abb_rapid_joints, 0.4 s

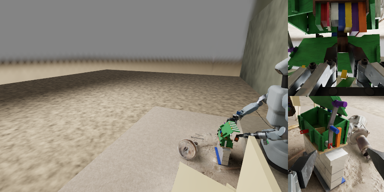R joints -63 32 -10 72 42 42 -44, 382 -229 332, 46 86 -22, 89 -44 13, 79. L joints 46 -33 67 -117 146 21 64, 323 118 359, 89 -25 -37, 27 96 0, 16. Camera 602 1836 1219, 44 -86 -28, -89 -45 0
T_ROB_R: MoveAbsJ [-62.9,32.4,-9.8,71.9,41.5,42.4,-44.4], vmax, fine, tool0;
T_ROB_R: g_MoveTo 78.7;
T_ROB_L: MoveAbsJ [46.2,-33.4,67.1,-116.8,146.1,21.2,64.2], vmax, fine, tool0;
T_ROB_L: g_MoveTo 15.8;

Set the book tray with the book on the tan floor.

T_ROB_R: g_MoveTo 80.0;
T_ROB_L: MoveAbsJ [45.7,-34.2,66.7,-115.8,145.5,21.1,63.8], vmax, fine, tool0;
T_ROB_L: g_MoveTo 0.0;
